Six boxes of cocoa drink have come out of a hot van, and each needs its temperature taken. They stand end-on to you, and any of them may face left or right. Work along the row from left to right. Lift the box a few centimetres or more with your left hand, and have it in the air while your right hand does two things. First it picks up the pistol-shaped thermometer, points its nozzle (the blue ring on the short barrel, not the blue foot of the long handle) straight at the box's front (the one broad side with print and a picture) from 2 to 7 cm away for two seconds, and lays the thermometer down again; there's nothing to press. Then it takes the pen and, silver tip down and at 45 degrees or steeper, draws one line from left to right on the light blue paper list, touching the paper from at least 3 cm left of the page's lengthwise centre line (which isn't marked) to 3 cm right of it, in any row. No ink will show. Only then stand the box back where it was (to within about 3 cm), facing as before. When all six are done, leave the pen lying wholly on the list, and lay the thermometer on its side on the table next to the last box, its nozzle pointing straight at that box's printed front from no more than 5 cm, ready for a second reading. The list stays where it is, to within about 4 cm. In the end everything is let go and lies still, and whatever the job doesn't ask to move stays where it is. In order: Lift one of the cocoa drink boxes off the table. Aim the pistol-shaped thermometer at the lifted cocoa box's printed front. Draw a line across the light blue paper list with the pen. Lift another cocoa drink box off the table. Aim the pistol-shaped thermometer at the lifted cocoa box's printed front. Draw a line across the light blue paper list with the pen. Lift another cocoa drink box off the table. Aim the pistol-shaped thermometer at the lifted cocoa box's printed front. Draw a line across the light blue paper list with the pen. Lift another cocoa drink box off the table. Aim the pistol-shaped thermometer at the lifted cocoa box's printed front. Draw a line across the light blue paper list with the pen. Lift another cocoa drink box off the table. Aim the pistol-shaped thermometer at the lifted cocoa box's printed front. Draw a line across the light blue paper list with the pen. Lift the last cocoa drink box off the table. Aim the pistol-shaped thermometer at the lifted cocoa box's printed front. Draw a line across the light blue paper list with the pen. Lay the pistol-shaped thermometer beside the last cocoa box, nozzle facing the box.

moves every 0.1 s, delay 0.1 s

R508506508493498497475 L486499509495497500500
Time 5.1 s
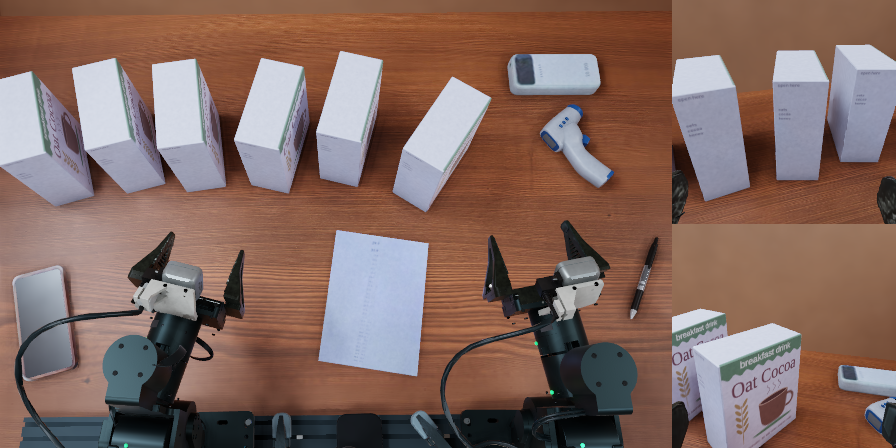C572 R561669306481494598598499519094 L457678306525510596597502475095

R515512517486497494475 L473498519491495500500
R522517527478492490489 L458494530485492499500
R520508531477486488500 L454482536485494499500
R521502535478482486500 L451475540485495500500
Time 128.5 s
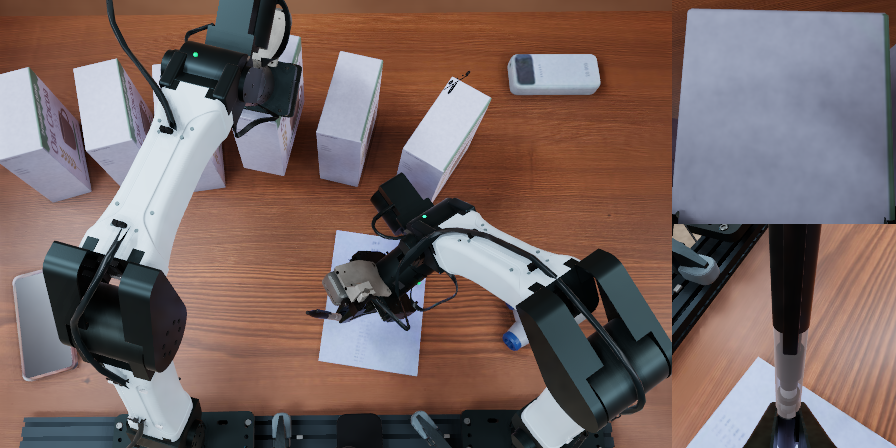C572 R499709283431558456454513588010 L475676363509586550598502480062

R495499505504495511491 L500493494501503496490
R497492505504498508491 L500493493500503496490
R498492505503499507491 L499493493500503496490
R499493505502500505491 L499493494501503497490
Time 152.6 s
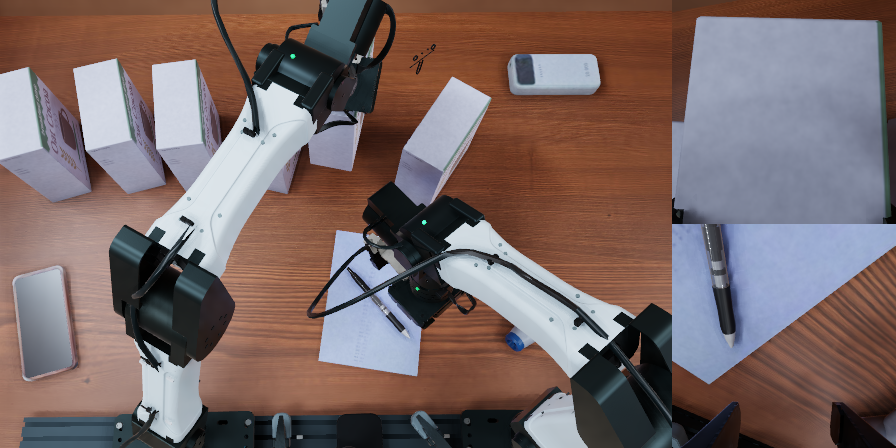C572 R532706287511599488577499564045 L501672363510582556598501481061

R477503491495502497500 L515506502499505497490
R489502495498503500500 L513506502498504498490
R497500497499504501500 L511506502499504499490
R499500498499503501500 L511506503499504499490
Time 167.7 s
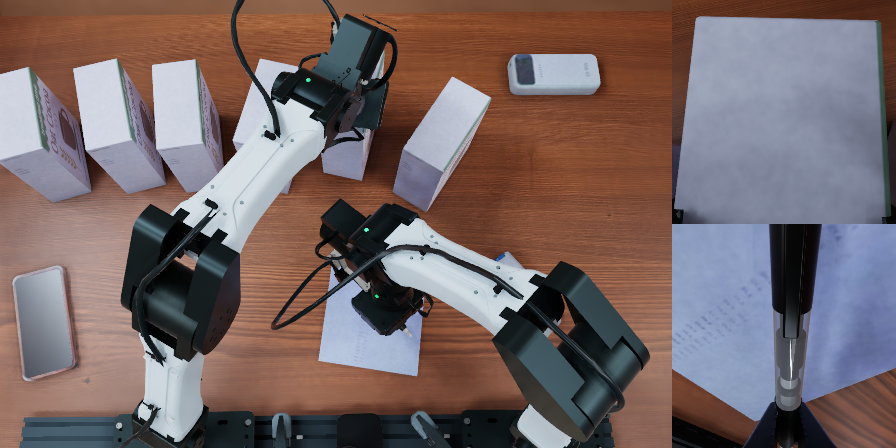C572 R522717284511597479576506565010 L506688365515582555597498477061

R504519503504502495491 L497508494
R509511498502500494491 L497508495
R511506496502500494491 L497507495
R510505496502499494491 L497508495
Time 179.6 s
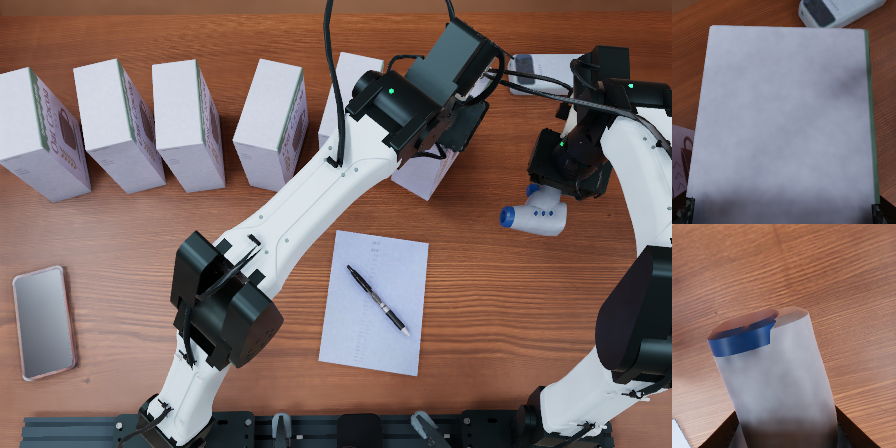C572 R580697332502600507590501457035 L538671351534579551585498447061

R507489539501533496490 L506508498
R505494525501522496490 L506508498
R503496516501513496490 L506508498
R502498509501507497490 L504508500
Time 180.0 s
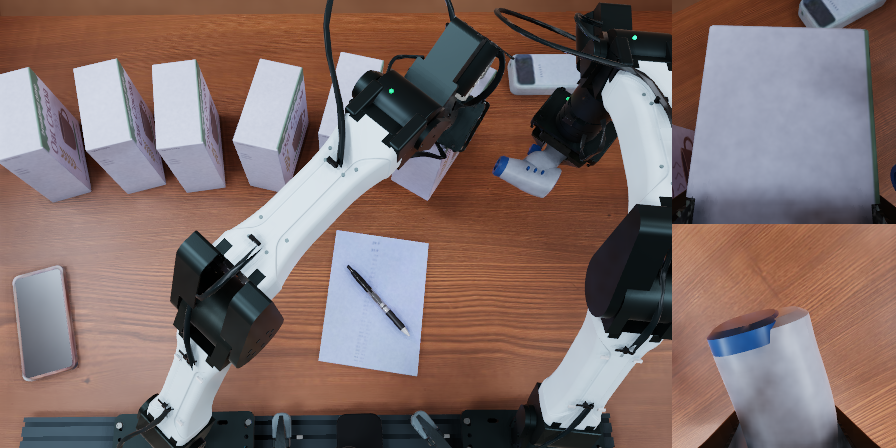C572 R582694342504600504574500433035 L538671351534579551585498447061

R502498509501504497490 L503508499
R502499509501503497490 L502507498
R501499509501502497490 L502504498
R501499508501502497490 L502503499
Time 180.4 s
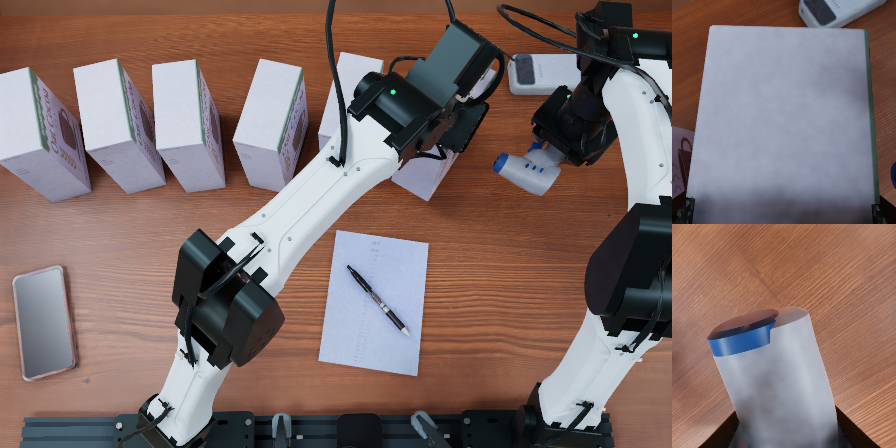C572 R582694342505600504572500431035 L538672351534580550585498447061

R501499508501502497490 L502502499
R501499508501502497490 L502502499
R501499508501502497490 L502502499
R501499508501501497490 L502502498
R501499508501501497490 L502502498
R501499508501501497490 L502502498
R501499508501501497490 L502500499
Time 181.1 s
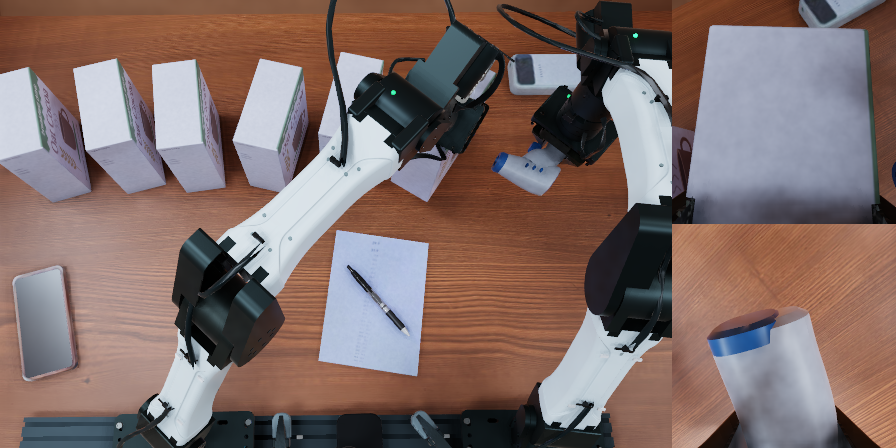C572 R582694342505600504572500430035 L538673351534580550584498446061

R501499508501501497490 L502500499
R501500507501501497490 L502500499
R500500504 L502500499
L502500499
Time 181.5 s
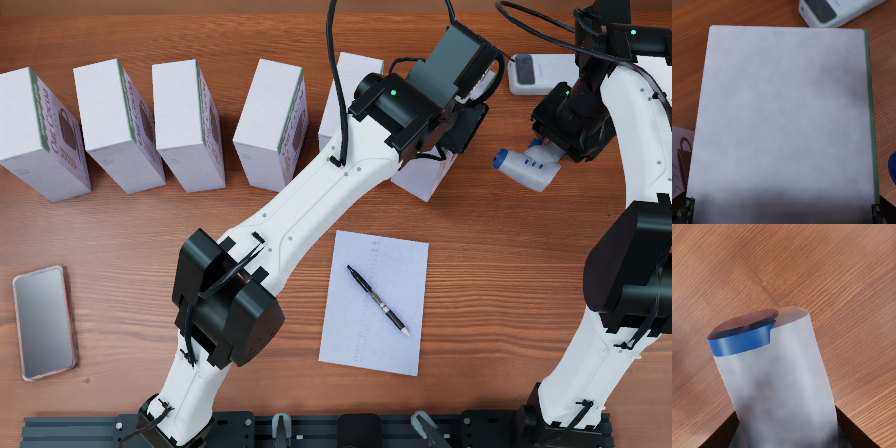C572 R582694343506600505571499430035 L538673351534580550584498446061

L502500499
L502500499
L502500499
L502500499
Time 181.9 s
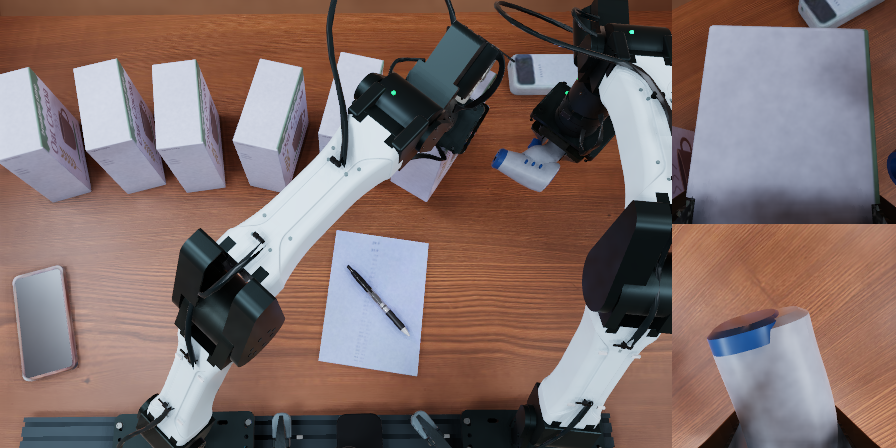C572 R582694343507600505571498429035 L539673351534580550584498446061

hold
hold
hold
hold
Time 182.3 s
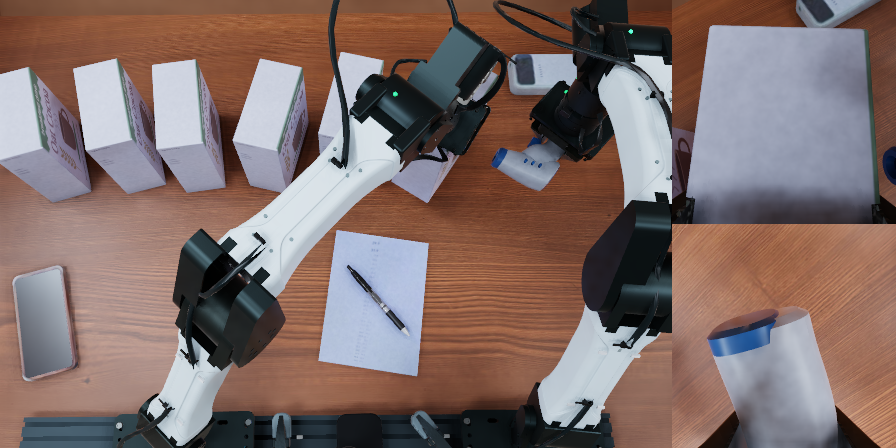C572 R582694344508600505571498429035 L539673351534580550584499446061

hold
hold
hold
hold
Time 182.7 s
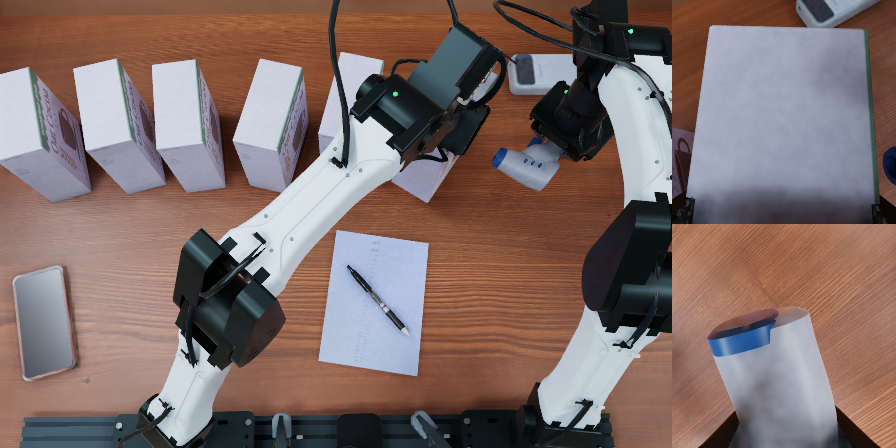C572 R582694344508600505571498429035 L539673351534580550584499446061

hold
hold
hold
hold
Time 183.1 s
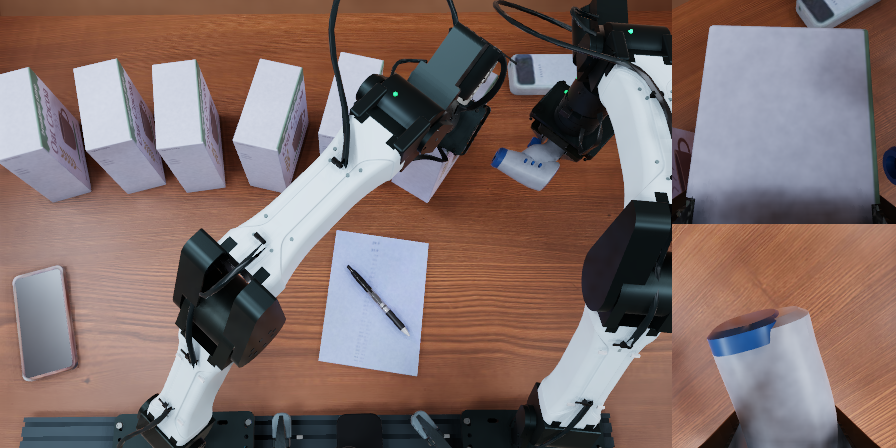C572 R582694344508600505571498429035 L539673351534580550584499446061

hold
hold
hold
hold
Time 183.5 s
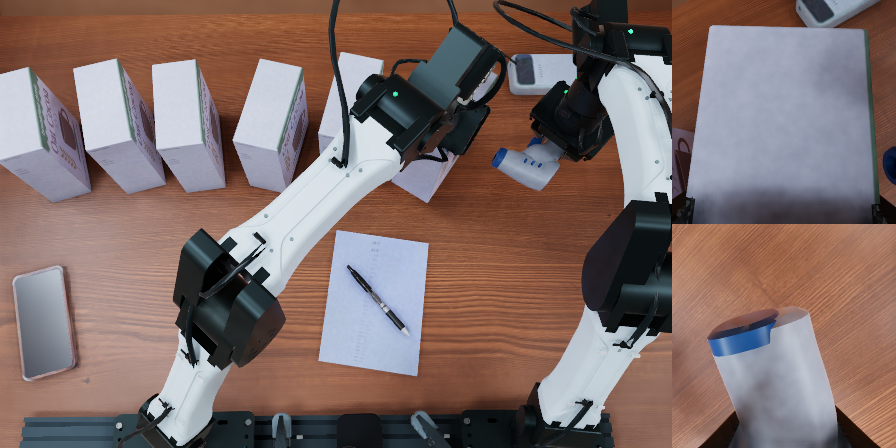C572 R582694344508600505571498429035 L539673351534580550584499446061

hold
hold
R498504488500492500490 L490497486
R495507475501483500490 L481495471
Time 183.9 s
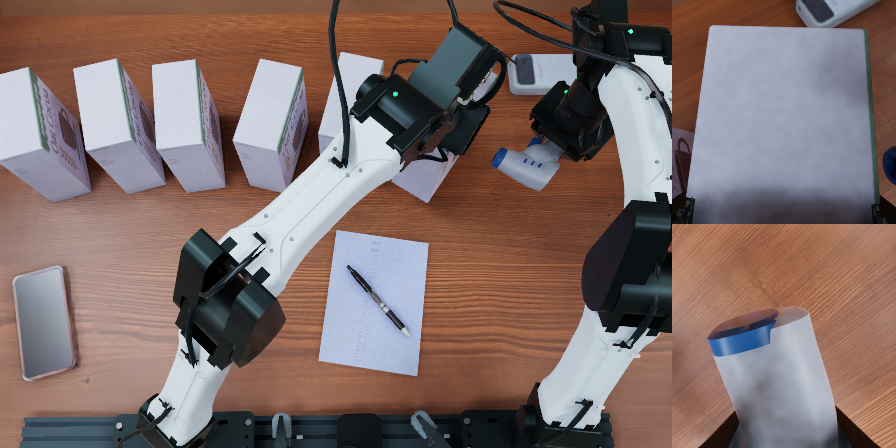C572 R582694344508600505571498430035 L539674351534580550584499446061

R491512455502471500490 L465487449
R488506443504463500490 L459465438503499497490
R486501439506457501490 L457450434507498494490
R485504439505454501490 L456452435507497494490
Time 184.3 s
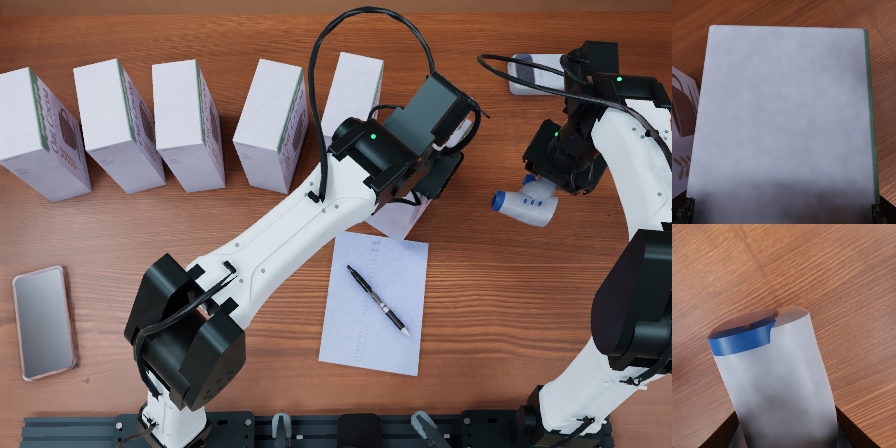C572 R580700331507599508585498448035 L529678335531583545583500444061

R484510439504453501490 L453464437505496496490
R483514439503452501490 L451476439503496498490
R483514440504452502490 L441484452502494499490
R483514442504453502490 L434484466502492498490
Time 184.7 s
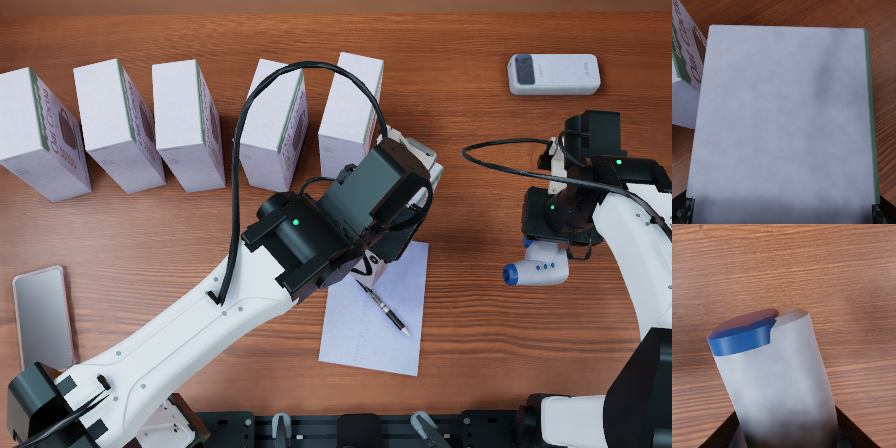C572 R577703312503599514599499488035 L515667313534580549582499443061

R484520453503460503490 L426486486502491499490
R487528465502467503490 L419489499501491499490
R490539480500478504490 L419494504501493500490
R492545488499486504490 L424497501500497501490
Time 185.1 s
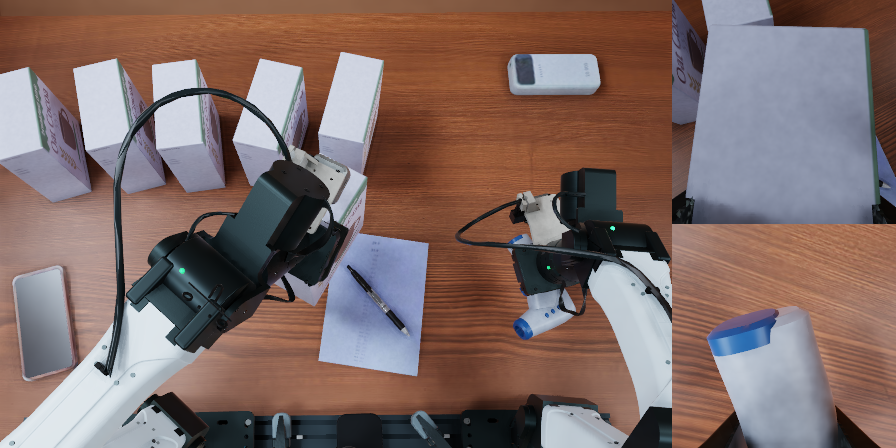C572 R573709301496598518597499524035 L490663310529579554588499453061

R493544489497492504490 L441498497499501500490
R493542483494495504490 L456498495499504500490
R493528483495496504530 L480499493499506499490
R494516485497497504530 L495500492500507498490
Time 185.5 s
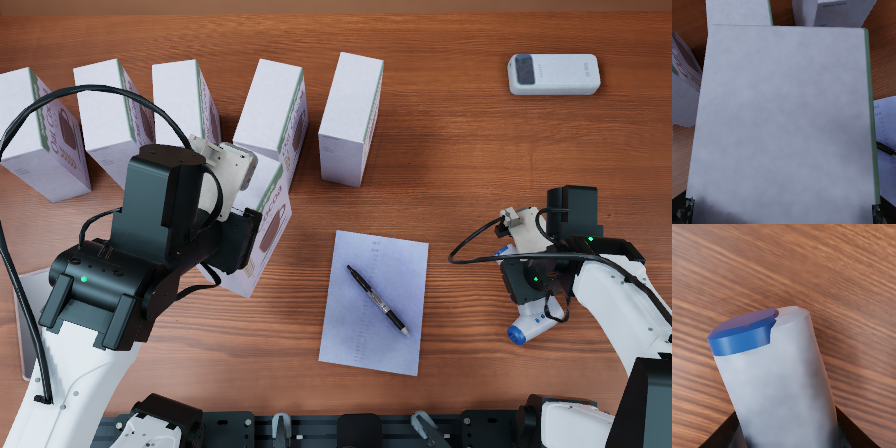C572 R572721301494598517595500531037 L468662312524580555592500460061

R495508488498497504524 L503498493500506498490
R495507487498498503500 L501498494501503498490
R496489489498498503500 L499498496
R497471491499498502500 L498498497501499498490
